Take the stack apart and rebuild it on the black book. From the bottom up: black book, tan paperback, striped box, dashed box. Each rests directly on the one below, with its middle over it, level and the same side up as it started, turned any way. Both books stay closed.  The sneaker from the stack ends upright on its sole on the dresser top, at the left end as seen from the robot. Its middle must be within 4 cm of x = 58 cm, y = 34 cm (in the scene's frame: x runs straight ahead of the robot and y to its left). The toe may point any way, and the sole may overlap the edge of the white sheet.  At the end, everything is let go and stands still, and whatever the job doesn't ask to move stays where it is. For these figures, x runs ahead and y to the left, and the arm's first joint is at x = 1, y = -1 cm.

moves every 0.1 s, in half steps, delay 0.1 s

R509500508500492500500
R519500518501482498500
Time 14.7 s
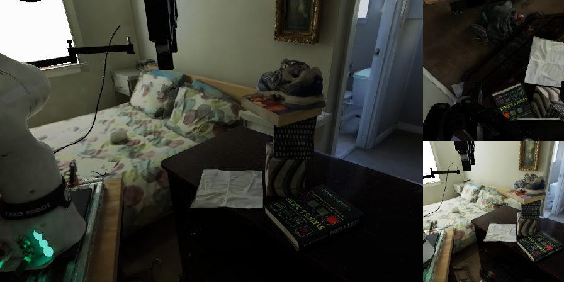C526 R483519358497599512496487599089e367456360

R537502535499468497495
R553500546501456496495
R565498554501448496493
R571494556501444496500
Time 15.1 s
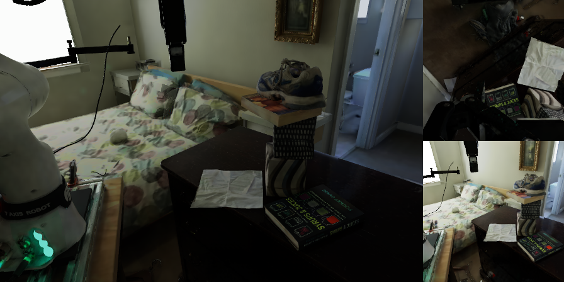C526 R488520363497599512479488597083e370455358

R573492556501444496494
R575492557502444497500
R575492557502444497495
R577492558502442497500
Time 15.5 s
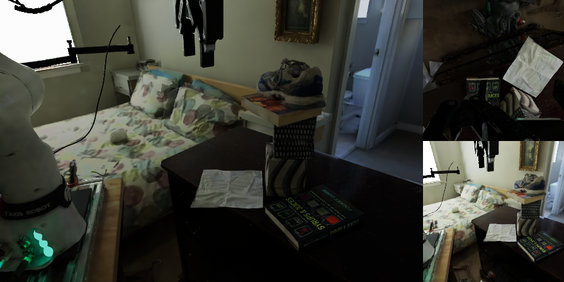C526 R496521372496599510453490588077e379452357

R577492558504442498495
R577492558504442498500
R578492559505444496494
R578490559505444496500
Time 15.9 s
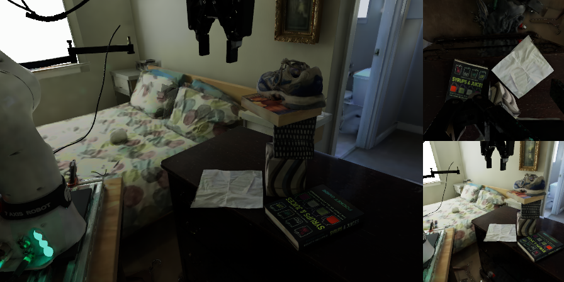C526 R505521380495600508430491571072e389450358

R577490561505444496493
R577490561505444496500
R577492561505444496494
R579492562504442498500
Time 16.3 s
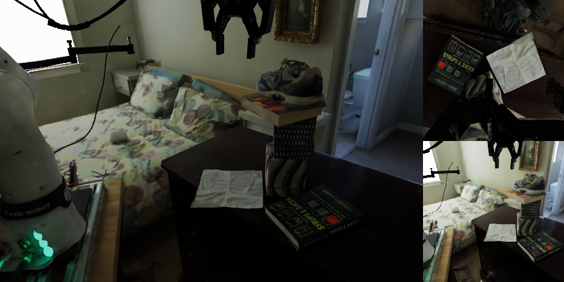C526 R514521388495600507413493549065e399448361

R579492562504442498494
R581492563505444496500
R581492563505444496495
R580492560505444496500
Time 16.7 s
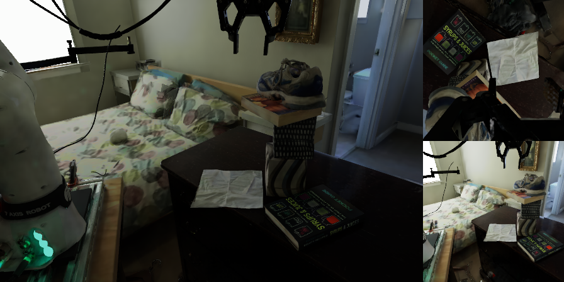C526 R523521397495600505403494523058e409448365

R580492560505444496494
R579492562505442496500
R581492563505442496494
R579492565502442497500
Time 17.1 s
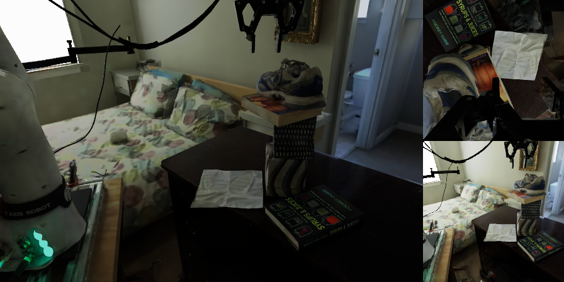C526 R532522405496600505400496495052e419450370

R578492563502444497494
R573492560502448497500
R556490549503460499500
R546488542504464501500
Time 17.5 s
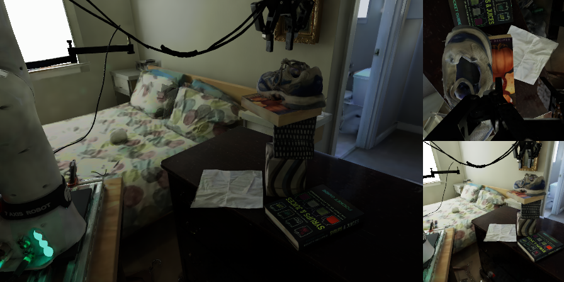C526 R541523412498600504405499470046e427452376

R538488536503468502500
R533486533503472502500
R528486529503476502500
R525488527503480502500
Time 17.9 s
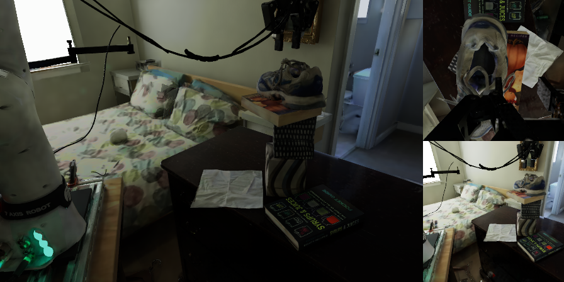C526 R546523416498600503409500458046e432454379

R522488525503482502500
R520488524503482502500
R518490522503482502500
R517490521503484502500
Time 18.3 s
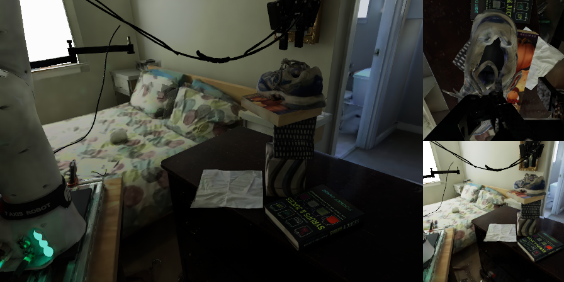C526 R549522418498600503413500451046e435456381

R512490518503488502500
R508490513503492502500
R505488511505494503500
R504488508505496503500
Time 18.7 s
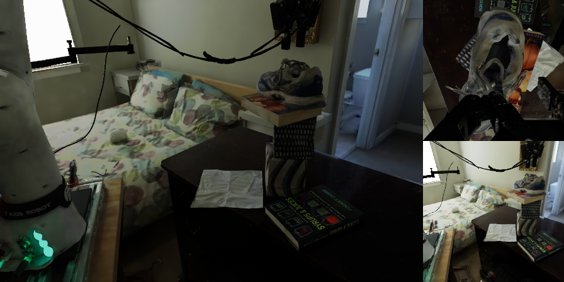C526 R550523420499600503415500448046e436456381

R503488507505496503500
R503488507
R504490505
R505494503
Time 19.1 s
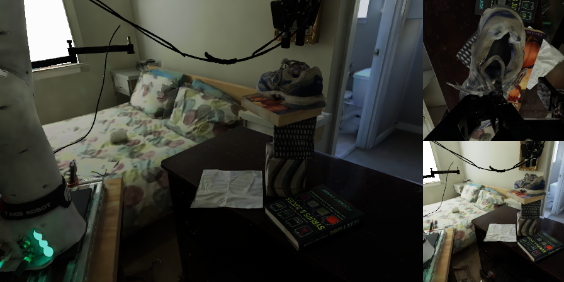C526 R550521420497600504415500447046e437457382

hold
hold
hold
hold
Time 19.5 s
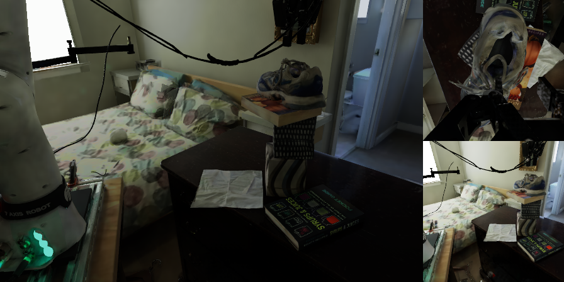C526 R551521421497600505416500446046e438457382

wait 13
R497520483495502497500
R497542469492502494500
R497566466490502493500
R497582466490502493500
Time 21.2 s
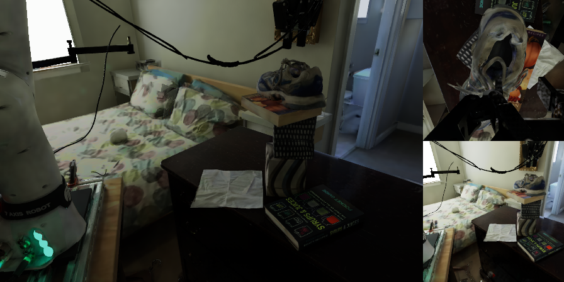C526 R551525419497600504415500447046e438457382

R495584475492502494500
R495580482492502494500
R496570485495502494500
R498564489495500494500
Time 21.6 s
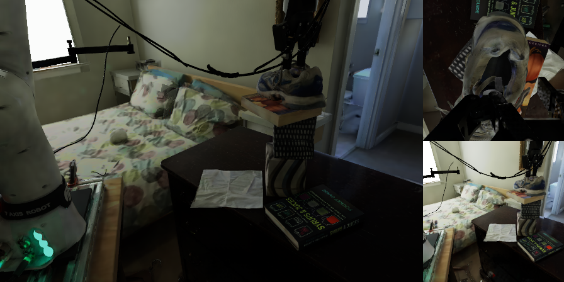C526 R550536417497600502415499447046e438457382

R500554490495500494500
R500546490495500494500
R501532491495500494500
R503522492495500494500
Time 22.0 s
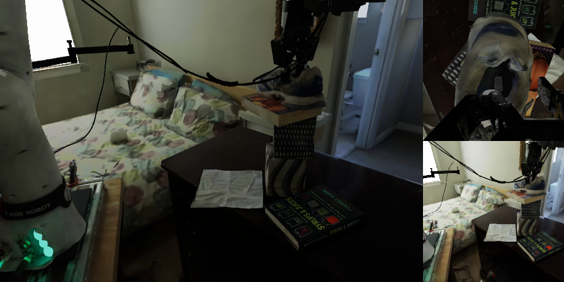C526 R550543417497600502415499447046e438457382

R505514493495500494460
R505510493495500494460
R506510492495500494460
R506510492495500494468
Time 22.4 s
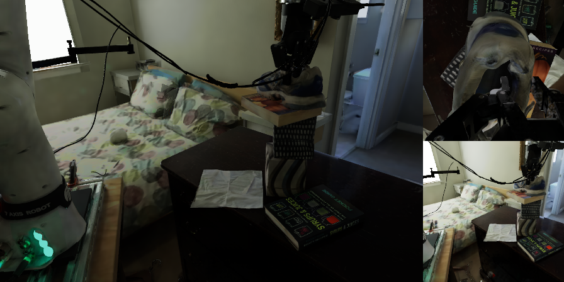C526 R550543417498600502415499447025e437457382

R502508494496500495475
R501508496498502496475
R501508496497502498475
R501508496
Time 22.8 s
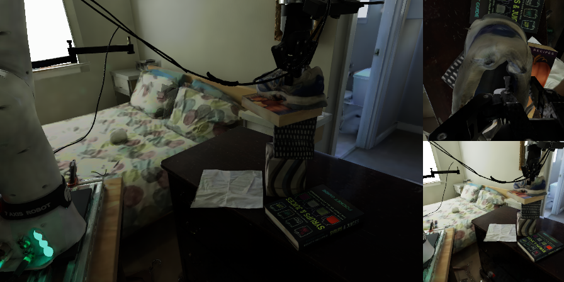C526 R550544416500600501415500447025e437457381

R501492496
R501476496
R499462497
R499448497
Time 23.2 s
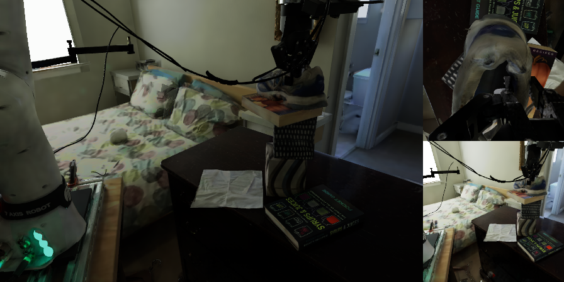C526 R550543416500600500415500447025e436456381

R500450500
R499454502
R498460503
R496468502
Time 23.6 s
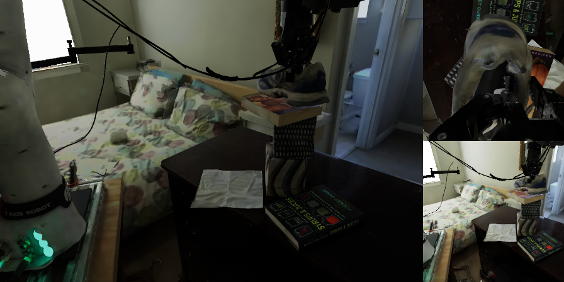C526 R551541416501600500415501447025e436456381

R498470503
R498474503
R499482502
R499492502
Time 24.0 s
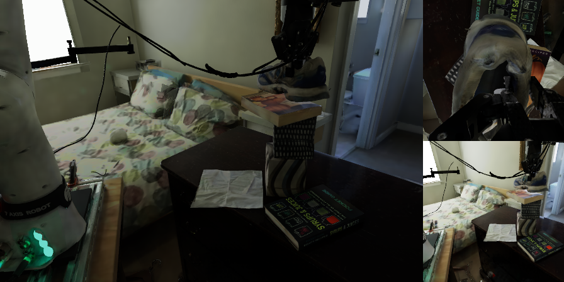C526 R550537416500600499415500447025e436456381

hold
R499504502
R501504503
R501504503
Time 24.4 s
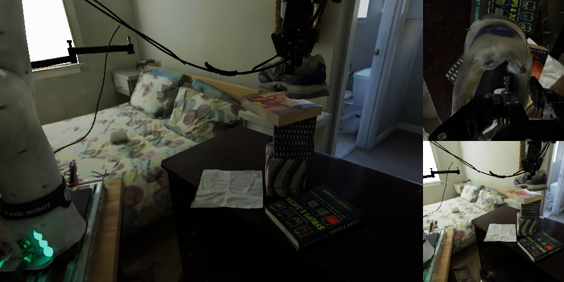C526 R550537416500600499415499447025e436456381

R501504503
R501504503
R501504503
R501504503
R502504501
R502504501
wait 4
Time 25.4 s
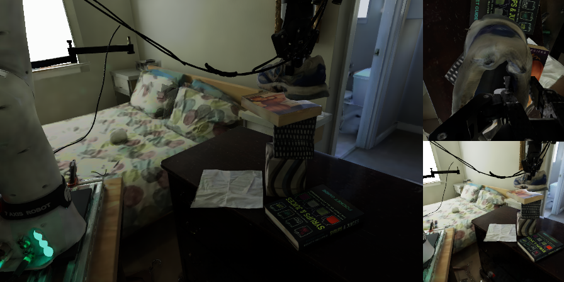C526 R550537416499600499415499448025e436456381

hold
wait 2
R490498518501508498490
R479498534501516498490
R461498556501526498490
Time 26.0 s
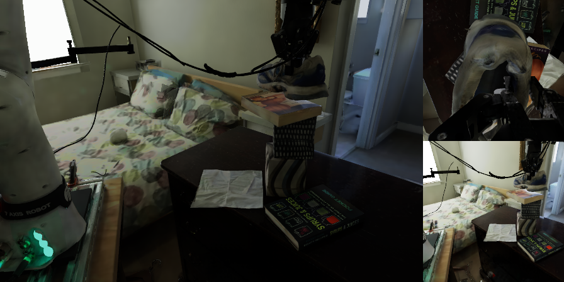C526 R550537417499600500413499450025e436456382

R447496570501534498490
R445496562501532498490
R441494561501534498490
R437494559499536497490
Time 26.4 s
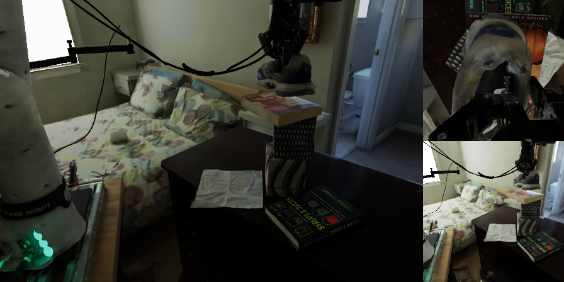C526 R544537428499600500406499465025e434456383

R442494552499534497490
R438494554499534497490
R436494558498536496490
R443494551498534496490
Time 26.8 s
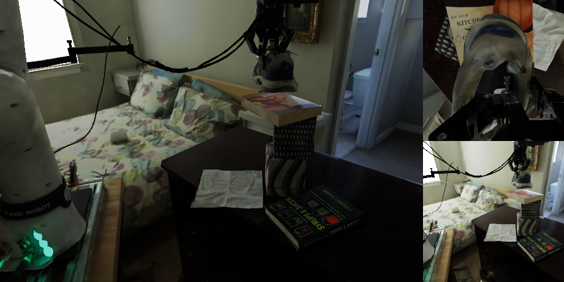C526 R536537439498600501402498482025e431455384

R441494554498534496490
R440494556496536495490
R445494547496534495490
R445494552496536495490
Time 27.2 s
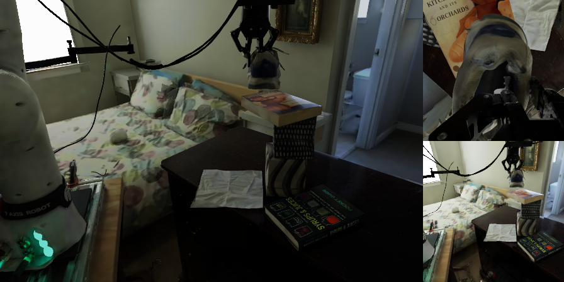C526 R528537450497600501400497500025e429454385

R445494552497536493490
R449494545497534493490
R447494549496534492490
R445496552495536494490
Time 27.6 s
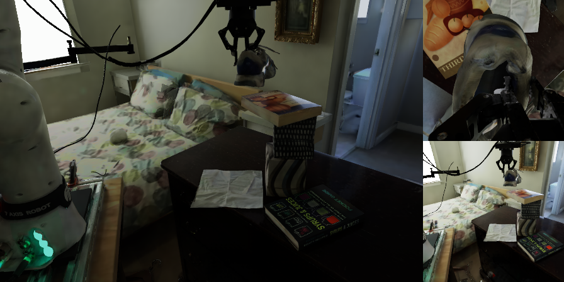C526 R521536460497600502402497518025e427454387

R452496545495532494490
R451508546495534494490
R453520547495534494490
R457528545495534494490
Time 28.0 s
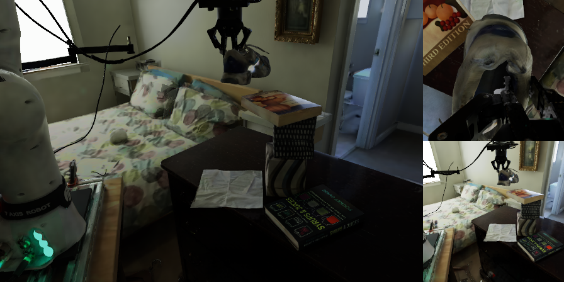C526 R512537469497600502407496536025e426454389

R463550543496530492490
R471568538496526492490
R476582535495524494490
R484592523493518493490
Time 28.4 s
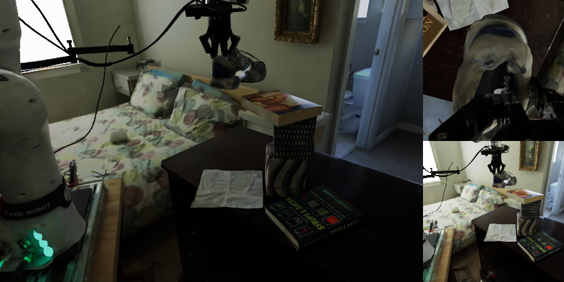C526 R506544477497600503413496550025e426455391

R490596515493514493490
R493598510496510492490
R499570502496506492490
R499570497496502492490
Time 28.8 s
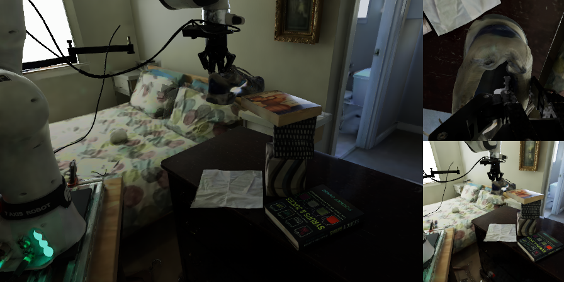C526 R504558481497600502417496556025e428457395

R499572497496502492490
R499584497496500492490
R498568496496500492490
R498574496495500494490
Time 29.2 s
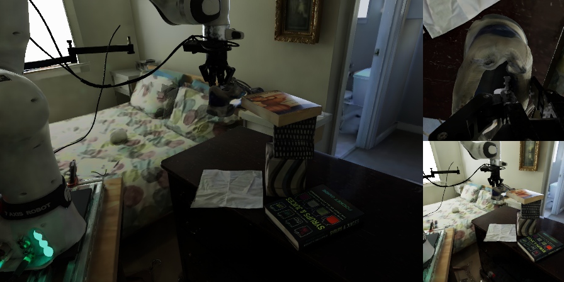C526 R504569482497600502418496558025e430459398

R498578499496500492490
R498588499496500492490
R497568498496498492490
R497572498496498495490
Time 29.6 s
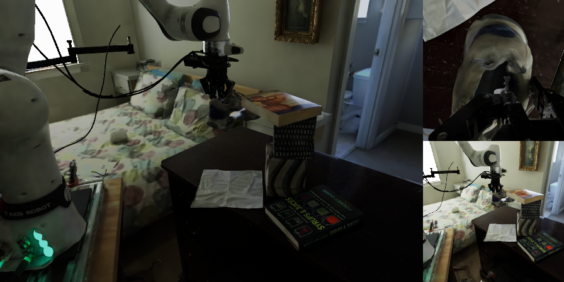C526 R503581482497600502419497559025e433462401

R497576498496498495490
R498586499497498493490
R497566498496498495490
R497572498496498495490
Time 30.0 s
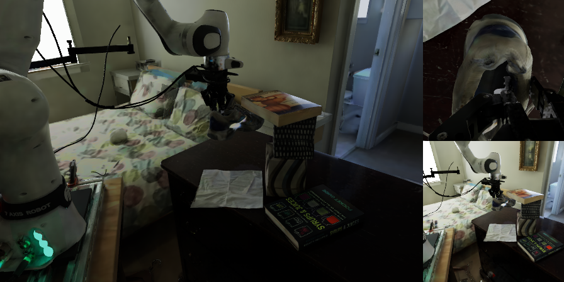C526 R503592483498600501420497560025e436465405

R497574498496496495490
R498578499497496493490
R497566498497496493490
R495560497498496496490
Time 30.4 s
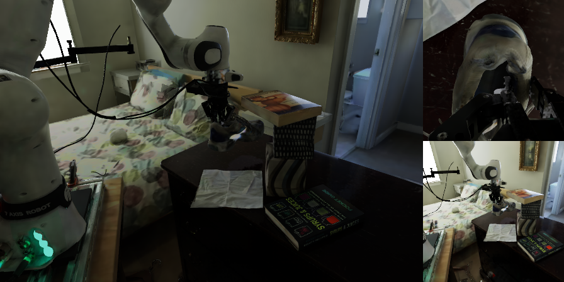C526 R503603483498600501420498560025e440469409

R495550497498496496490
R497540498498496496490
R497534498498496496490
R498528499499496494490
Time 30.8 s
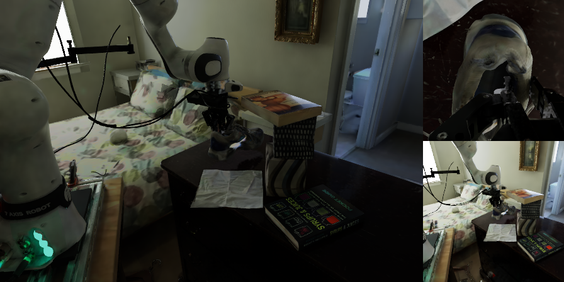C526 R503610483498600501420498560025e442472412

R498520499499496494490
R498516499498496496490
R498516499498496496490
R498518499498496496490
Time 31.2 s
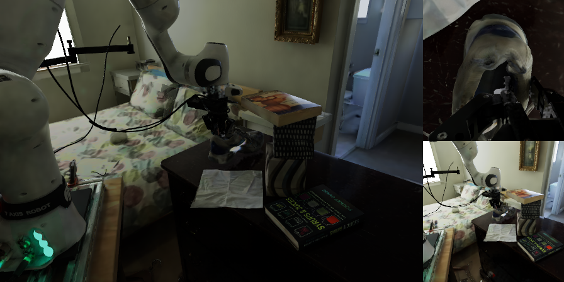C526 R503613482498600501420498560025e443474413

R500520500498496496490
R500518500498496496490
R500512500498496496490
R498512499498494496490
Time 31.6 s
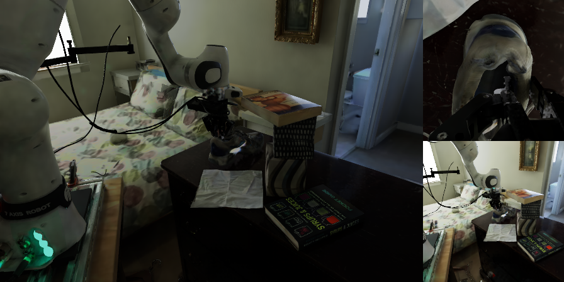C526 R503614483498600501420498560025e443475413

R498510499498494496490
R498510499498494496490
R498510499
R496508499
R496506499
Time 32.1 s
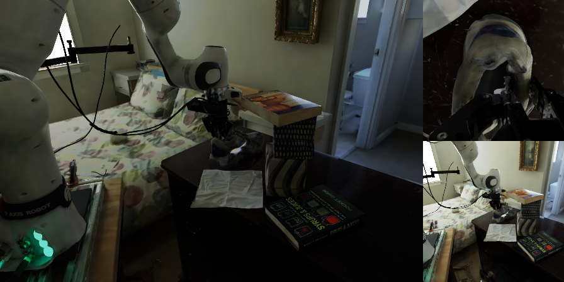C526 R503615483500600500419500559025e443475413

R496504499
R497504498
R497504498
R497506498502500501515
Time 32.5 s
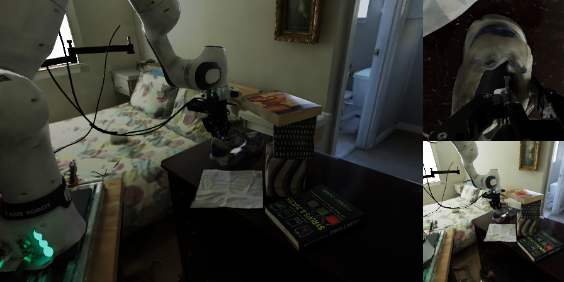C526 R503615483500600500419500558025e444475413

R497508498502502501515
R497508498500502500515
R495506497499500502508
R496480495
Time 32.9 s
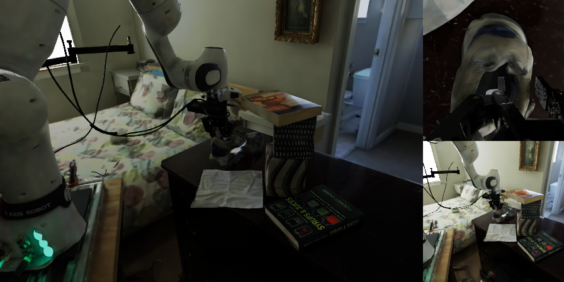C526 R503616483500600501419500559040e444475413

R498454496
R502426494
R501404491
R503374475495498494506
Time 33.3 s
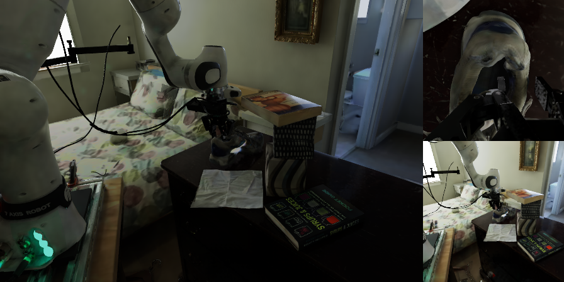C526 R504612484501600502419500559040e442473412

R503352461491494489506
R504336442488490479511
R500330422485488473506
R490374430486492481508
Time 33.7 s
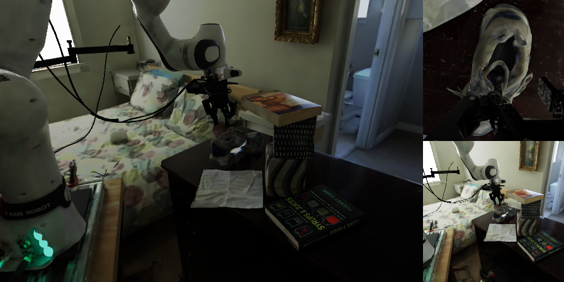C526 R508592482511599499417510554052e437465405

R482398420485492475500
R483414413483488469500
R485428402480486462500
R483434401481484458500
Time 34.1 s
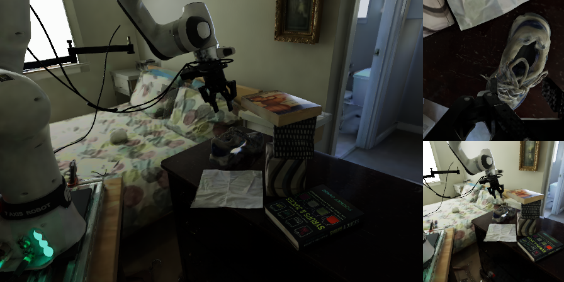C526 R509579473528596493417528547055e428457397

R482438403485482455500
R482440403485482455500
R482442403485482455507
R484440404486482457507
